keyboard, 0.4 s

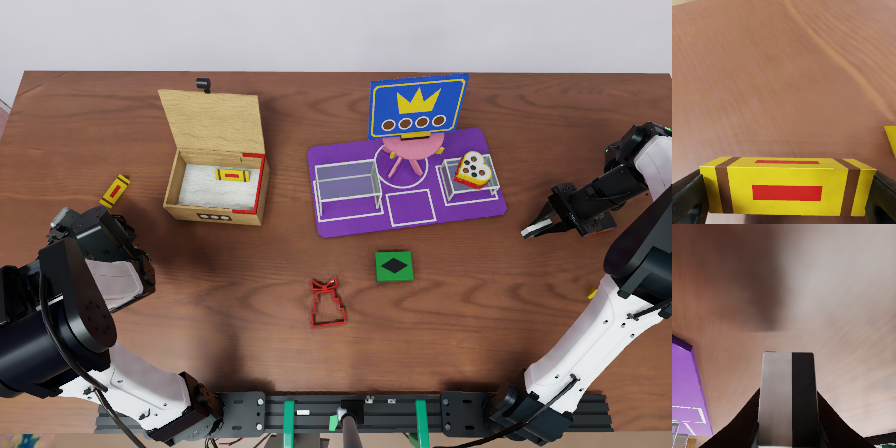R 411 744 270, -47 87 -18, 37 1 -93, 17. L -481 747 246, -76 51 40, 47 1 88, 71. Camera 793, 1 94 35, 100 -1 0

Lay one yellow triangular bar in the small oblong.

R> d2 r2 w1 i6 q4 l4 x17 L> d20 r43 s10 x41
